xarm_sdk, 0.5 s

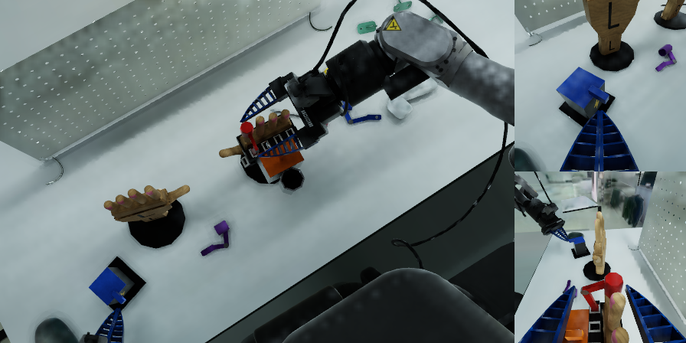R 385 -111 226, 7 94 -34, 100 -8 -1, 66. L 256 285 77, 64 -51 -57, -62 -79 0, 0. Camera 189 9 1055, 17 -10 -98, -53 -85 0
right.set_servo_cartesian([385.4, -111.2, 226.1, -178.8, -69.9, 84.4])
right.set_gripper_position(548)
left.set_servo_cartesian([256.0, 285.3, 76.7, 179.8, -54.9, -38.0])
left.set_gripper_position(0)

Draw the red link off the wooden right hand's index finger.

right.set_servo_cartesian([385.9, -108.9, 225.9, -178.7, -70.0, 84.8])
right.set_gripper_position(508)
left.set_servo_cartesian([255.9, 285.1, 76.8, 179.9, -54.9, -38.0])
